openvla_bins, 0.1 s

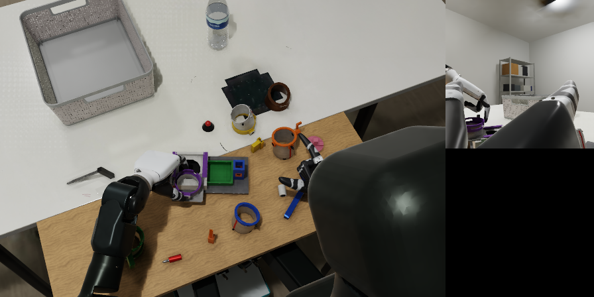R 151 13 1076, -79 -56 -25, 42 -79 44, 103, tips -15 4 213, -8 124 209, -21 60 145, -42 70 137, -64 81 133. L -92 80 1134, 62 39 68, 5 -89 46, 70, tips 21 69 187, 15 157 183, 26 99 132, 45 106 120, 66 117 112. Camera 1107, 0 -48 -88

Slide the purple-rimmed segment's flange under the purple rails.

128 128 128 128 128 128 255 128 128 128 128 128 128 128 128 128 128 128 128 128 128 128 128 127 128 128 128 128 59 128 128 128 128 128 128 128 128 128 128 128 128 128 128 128
